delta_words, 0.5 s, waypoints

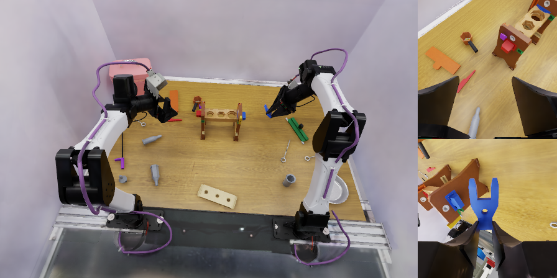R 270 693 581, -55 82 17, 75 57 -34, 21. L -147 642 569, 71 38 59, 64 -1 -77, 87. Camera 843, 1 84 54, 100 -2 0

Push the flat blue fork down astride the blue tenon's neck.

R left 36 up 47 near 8 tipnear 17 cw 14 tipleft 17 close 21
